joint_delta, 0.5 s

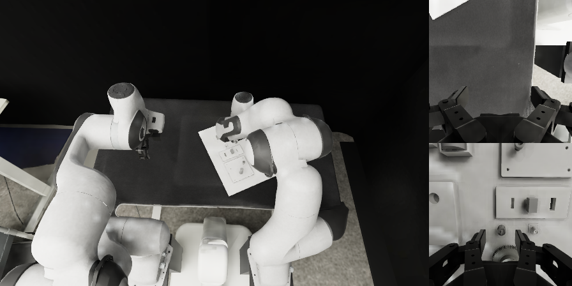R joints 16 23 -2 -129 1 152 123, 527 -119 56, 1 -1 -100, -43 90 -1, 42. L joints 0 -41 -1 -154 -1 113 45, 329 243 318, 1 0 -100, -100 0 -1, 85. Camera -122 -15 1177, 48 1 -88, 3 -100 1

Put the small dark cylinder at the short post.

R498504503504502499500501
